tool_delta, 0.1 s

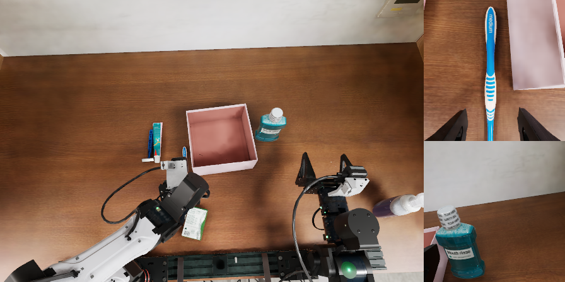R 272 599 194, 0 9 100, 99 13 -1, 95. L -88 736 167, 2 80 59, 99 -9 9, 40. Camera 794, -1 93 37, 100 1 0

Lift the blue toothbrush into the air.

L498500504500500500499
